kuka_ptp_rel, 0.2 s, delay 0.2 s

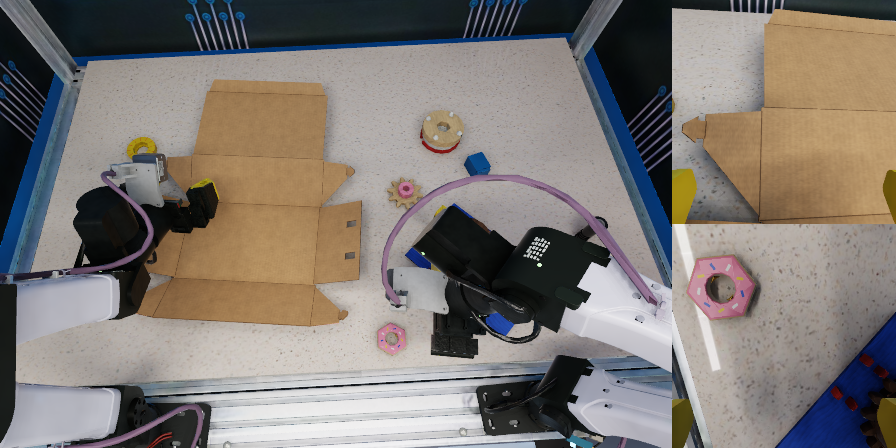R joints 45 66 46 -58 -2 -35, 141 -146 91, 12 17 -98, 99 -14 10, 92. L joints 2 89 21 46 12 -4, 378 262 82, 90 -23 -37, -19 -97 14, 93. Camera -1 6 696, 42 -1 -91, -5 -100 -1

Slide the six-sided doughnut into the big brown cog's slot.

R: PTP_REL {A1 1.64, A2 1.17, A3 -4.50, A4 5.99, A5 0.59, A6 2.27}
R: GRIP(93.0)
